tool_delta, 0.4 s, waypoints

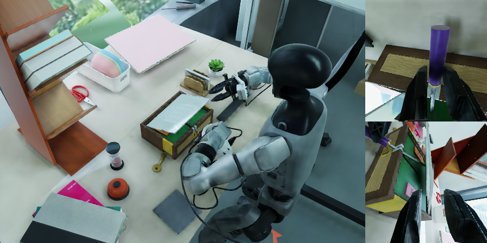R 107 882 871, -88 16 -45, -30 -92 26, 26. L 71 963 748, -24 81 53, -71 23 -67, 16. Camera 1012, 0 76 65, 100 0 0

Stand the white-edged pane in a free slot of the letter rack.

R499498550501500500499 L500500500500500500484
